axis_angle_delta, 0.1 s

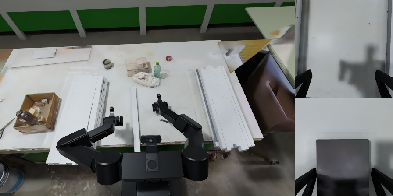R 567 -98 13, 43 5 -90, 12 -99 1, 84. L 390 263 122, 38 2 -92, 5 -100 0, 97. Camera -156 16 1273, 55 -1 -84, -4 -100 -2

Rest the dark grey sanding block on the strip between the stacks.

right position: -0.1 0.0 -0.1; rotation: 0.50 0.43 -0.75 0.6; gripper: 7.9
left position: 0.0 0.0 0.0; gripper: 9.7
